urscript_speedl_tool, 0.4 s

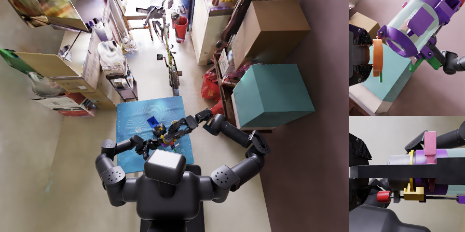R -25 839 202, -86 -2 -50, 50 3 -86, 16. L -59 1105 229, 90 -36 25, 44 77 -45, 0. Camera 1341, -1 94 35, 100 1 0

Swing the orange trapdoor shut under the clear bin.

speedl(in_tool([0.000, -0.001, 0.000, 0.01, 0.00, 0.00]), a=5) # right
rq_move(255) # right
speedl(in_tool([0.036, 0.039, 0.013, 0.16, -0.05, -0.34]), a=5) # left
rq_move(255) # left
